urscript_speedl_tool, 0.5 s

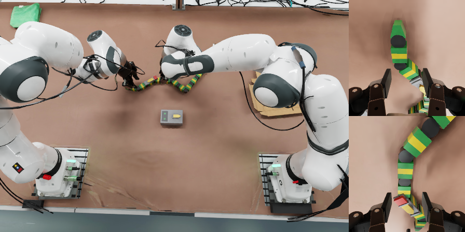R -75 1035 603, -29 96 -2, 2 -2 -100, 50. L -207 1040 571, 30 95 -6, 15 2 99, 50. Camera 1094, -1 94 35, 100 1 0

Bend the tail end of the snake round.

speedl(in_tool([-0.010, 0.002, 0.006, 0.02, 0.01, 0.03]), a=5) # right
rq_move(110) # right
speedl(in_tool([0.019, -0.004, 0.001, -0.02, 0.00, -0.05]), a=5) # left
rq_move(110) # left
